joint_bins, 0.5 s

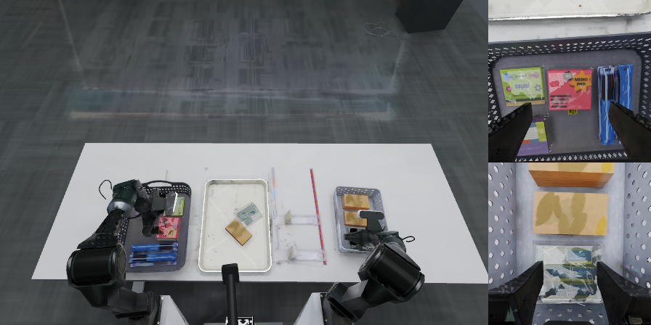R joints -42 88 -28 42 20 -77, 222 -439 32, 37 -6 -93, -10 -99 2, 63. L joints 5 91 -55 -14 61 102, 271 275 115, -1 -15 -99, -100 4 1, 89. Camera -84 -18 1031, 54 0 -84, -1 -100 -1

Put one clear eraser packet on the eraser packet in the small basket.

129 128 127 126 129 130 155 128 128 128 128 128 128 233
